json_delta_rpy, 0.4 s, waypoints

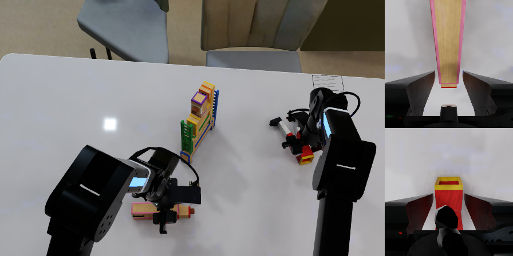R 489 -378 29, -5 -1 -100, -20 98 0, 52. L 318 26 62, 0 -25 -97, 100 -3 1, 44. Camera 6 -11 1023, 50 -2 -86, -4 -100 1

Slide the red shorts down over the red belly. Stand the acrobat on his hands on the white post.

{"right": {"position": {"x": -2.4, "y": 0.5, "z": -2.8}, "rotation": {"roll": 0.2, "pitch": 0.4, "yaw": 0.0}, "grip": 0.00}, "left": {"rotation": {"roll": -0.1, "pitch": 0.6, "yaw": 0.6}, "grip": 0.00}}
